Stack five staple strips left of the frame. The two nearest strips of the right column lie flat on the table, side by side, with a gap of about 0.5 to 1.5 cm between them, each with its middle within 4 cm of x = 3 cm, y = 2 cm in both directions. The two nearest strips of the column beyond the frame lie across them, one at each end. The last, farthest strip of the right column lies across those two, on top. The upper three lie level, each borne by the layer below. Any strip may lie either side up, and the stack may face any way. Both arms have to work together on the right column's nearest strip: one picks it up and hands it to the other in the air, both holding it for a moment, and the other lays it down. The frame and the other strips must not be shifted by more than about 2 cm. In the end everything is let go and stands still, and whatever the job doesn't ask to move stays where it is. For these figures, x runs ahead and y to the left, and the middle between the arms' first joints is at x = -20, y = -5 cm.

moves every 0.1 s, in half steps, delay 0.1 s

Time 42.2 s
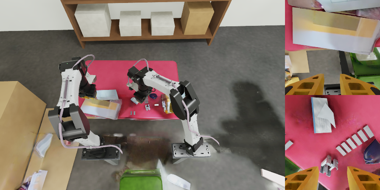C561 R497714362498600502567499574034 L423689355504600499600496496017

R524540512496556497500
R517552495493556495500
R517560483489554494500
R517556483489542492500
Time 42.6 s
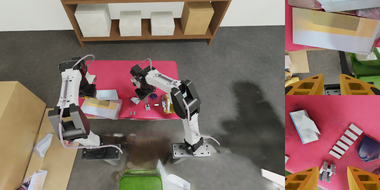C561 R497716364496600505584500555034 L423689355504600499600496496017

R517556483489540492500
R515556484489538492500
R517556483489538492500
R517550483489528492500
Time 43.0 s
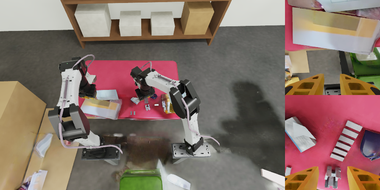C561 R496720364497600504592501538034 L423689355504600499600496496017

R517548483489534492500
R517548485489542492500
R517550483487550492500
R517550481487554492500
